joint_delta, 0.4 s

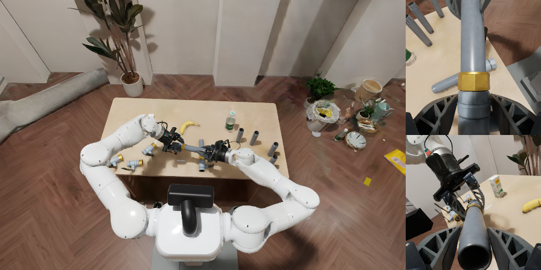R joints -36 -28 13 -108 84 12 19, 424 -13 203, 33 90 -30, 81 -43 -40, 33. L joints -8 -44 30 -78 -49 -13 -56, 466 102 162, -5 -66 -75, -94 29 -19, 40. Camera -153 -35 1273, 54 1 -84, 6 -100 2

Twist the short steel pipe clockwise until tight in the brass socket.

R463487540515987625337484 L500500500500500500500482
